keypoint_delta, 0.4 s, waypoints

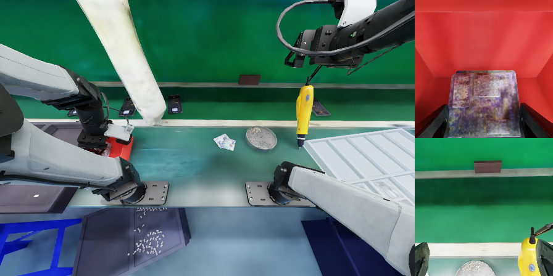R 272 121 363, -2 57 82, 100 2 1, 98. L -401 368 247, -42 90 -8, 22 1 -98, 65. Camera 425, 0 80 61, 100 0 0

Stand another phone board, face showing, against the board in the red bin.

R500500500 L500505497500501514509503487
